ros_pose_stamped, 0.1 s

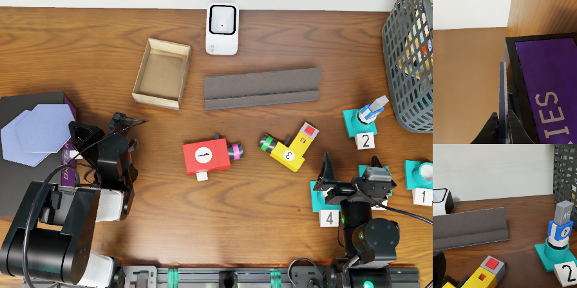R 243 -256 182, 100 -4 -8, -4 -100 -4, 98. L 334 342 122, 68 71 -18, -17 -9 -98, 7. Camera 26 34 900, 33 -2 -94, 0 -100 2
right_pose: {position: {x: 0.2426, y: -0.2563, z: 0.1817}, orientation: {x: -0.734, y: 0.030, z: -0.678, w: 0.002}}
right_gripper: {position: 0.0980}
left_pose: {position: {x: 0.3338, y: 0.3424, z: 0.1223}, orientation: {x: -0.705, y: 0.308, z: -0.219, w: 0.600}}
left_gripper: {position: 0.0070}

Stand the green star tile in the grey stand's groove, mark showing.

right_pose: {position: {x: 0.2426, y: -0.2563, z: 0.1818}, orientation: {x: -0.734, y: 0.030, z: -0.678, w: 0.002}}
left_pose: {position: {x: 0.3429, y: 0.3079, z: 0.1496}, orientation: {x: -0.706, y: 0.285, z: -0.248, w: 0.599}}
left_gripper: {position: 0.0000}
